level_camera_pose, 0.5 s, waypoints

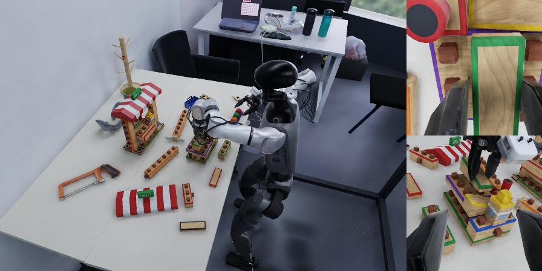R 168 806 997, -80 15 -58, -60 -20 78, 46. L -7 878 892, 2 100 2, 92 -1 -40, 31. Camera 972, 0 70 72, 100 0 0
R542702499420515442440480578046 L498719473502600502592499460031

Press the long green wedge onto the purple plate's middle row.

L498720473501600502592500460019
